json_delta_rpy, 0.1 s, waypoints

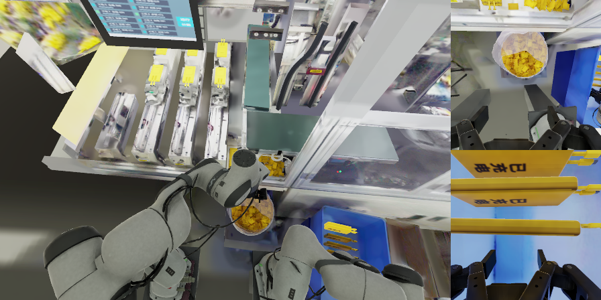R 40 -669 -283, 23 -4 -97, -18 -98 -1, 65. L 238 -92 280, -2 -14 -99, -5 -99 14, 88. Camera -86 3 1206, 52 2 -85, 6 -100 2

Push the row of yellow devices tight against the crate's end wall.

{"right": {"position": {"x": 0.2, "y": 0.0, "z": -0.3}, "rotation": {"roll": -0.2, "pitch": 0.7, "yaw": 0.8}}, "left": {"position": {"x": -0.1, "y": 0.2, "z": 0.0}, "rotation": {"roll": -0.2, "pitch": -0.2, "yaw": -0.1}}}
